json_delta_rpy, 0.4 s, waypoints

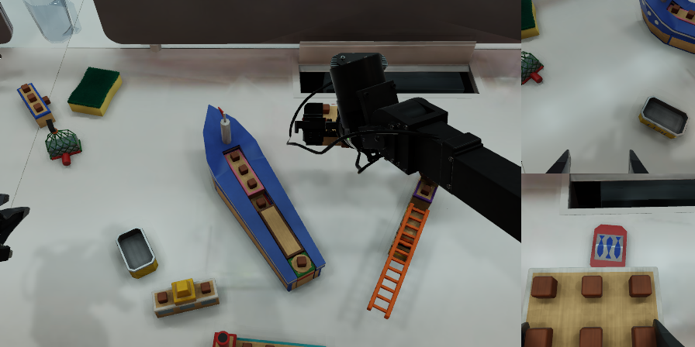R 499 -130 145, 70 0 -71, 1 -100 1, 77. L 305 322 188, 67 -37 -64, -48 -88 0, 35. Camera -3 -8 719, 57 2 -82, 3 -100 0

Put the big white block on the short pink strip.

{"right": {"position": {"x": -55.4, "y": 136.0, "z": -2.0}, "rotation": {"roll": 0.4, "pitch": -0.2, "yaw": 27.2}, "grip": 0.41}, "left": {"position": {"x": 0.0, "y": 0.0, "z": -0.1}, "grip": 0.41}}
